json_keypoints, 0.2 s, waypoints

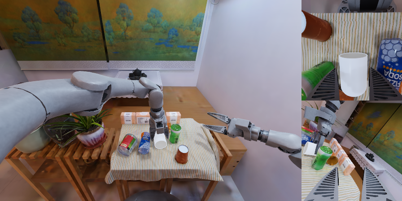R 449 -332 172, 68 71 -18, 66 -49 58, 74. L 423 -45 46, 7 -12 -99, -7 99 -13, 88. Base. Camera -120 30 646, 86 -2 -51, -2 -100 1
{"right": {"points": [366.8, -416.6, 194.2, 418.0, -309.0, 145.2, 479.6, -354.6, 199.1]}, "left": {"points": [415.3, -30.3, 164.6, 419.4, 8.5, 38.8, 427.5, -98.6, 52.7]}, "base": [0.0, 0.0, 0.000]}

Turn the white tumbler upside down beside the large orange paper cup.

{"right": {"points": [366.6, -416.7, 194.0, 417.4, -308.7, 145.0, 479.8, -355.0, 199.5]}, "left": {"points": [415.4, -29.7, 162.9, 420.4, 1.5, 38.4, 427.1, -88.9, 49.5]}, "base": [-0.1, -0.1, 0.000]}
